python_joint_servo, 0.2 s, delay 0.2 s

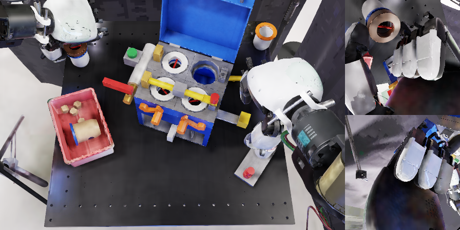R joints -3 -37 26 -62 -45 8, 385 -149 174, 4 50 -87, -100 -5 -8, 55, tips 30 111 74, 32 30 80, 25 75 6, 39 75 -6, 52 74 -22. L joints 17 -79 114 109 -46 -9, 594 196 78, -1 0 -100, 59 -81 -1, 48, tips 22 -104 71, 21 -31 74, 23 -72 9, 39 -70 -3, 56 -67 -12. Camera 149 -8 721, 40 -1 -92, 0 -100 1
right.servo_j([-0.051, -0.653, 0.461, -1.087, -0.777, 0.147])
right.gripper.move(0.055)
right.move_thumb(0.030, 0.111, 0.074)
right.move_index(0.032, 0.030, 0.080)
right.move_middle(0.025, 0.075, 0.006)
right.move_ring(0.039, 0.075, -0.006)
right.move_little(0.052, 0.074, -0.022)
left.servo_j([0.303, -1.375, 1.988, 1.906, -0.802, -0.156])
left.gripper.move(0.048)
left.move_thumb(0.022, -0.104, 0.071)
left.move_index(0.021, -0.031, 0.074)
left.move_middle(0.023, -0.072, 0.009)
left.move_ring(0.039, -0.070, -0.003)
left.move_little(0.056, -0.067, -0.012)

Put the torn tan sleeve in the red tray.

right.servo_j([-0.181, -0.712, 0.708, -1.176, -0.563, 0.288])
right.gripper.move(0.061)
right.move_thumb(0.030, 0.110, 0.074)
right.move_index(0.032, 0.031, 0.080)
left.servo_j([0.306, -1.367, 1.983, 1.879, -0.804, -0.135])
left.gripper.move(0.000)
